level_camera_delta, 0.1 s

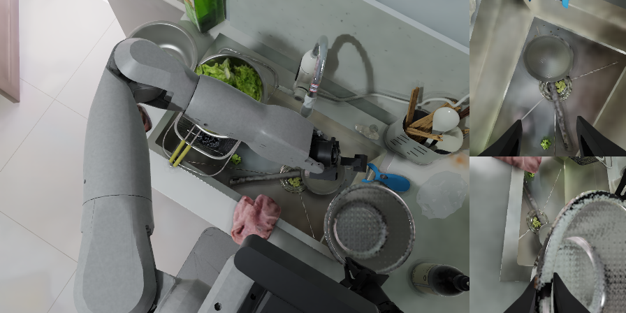R 296 1090 -27, -34 61 72, 41 -59 70, 12. L 254 1095 236, 30 95 9, -13 13 -98, 48. Camera 1202, 0 97 23, 100 0 0

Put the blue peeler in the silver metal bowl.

R488500472499485498488 L538488495501506498501
